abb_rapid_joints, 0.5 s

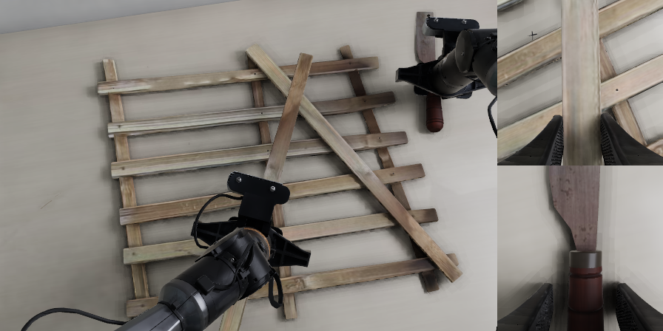R joints -11 132 -90 -3 41 6, 476 -405 13, 24 -7 -97, -28 -96 0, 46. L joints -56 111 -69 15 37 -42, 257 -33 85, 33 -16 -93, -45 -89 0, 27. Camera 83 12 873, 34 -7 -94, -19 -98 0
T_ROB_R: MoveAbsJ [-10.9,131.8,-90.4,-2.5,40.7,6.3], vmax, fine, tool0;
T_ROB_R: g_MoveTo 46.1;
T_ROB_L: MoveAbsJ [-56.3,111.2,-69.4,15.2,36.6,-42.1], vmax, fine, tool0;
T_ROB_L: g_MoveTo 27.0;

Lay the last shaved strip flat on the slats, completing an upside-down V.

T_ROB_R: MoveAbsJ [-6.8,122.2,-90.7,-4.3,50.1,12.2], vmax, fine, tool0;
T_ROB_R: g_MoveTo 47.4;
T_ROB_L: g_MoveTo 1.8;
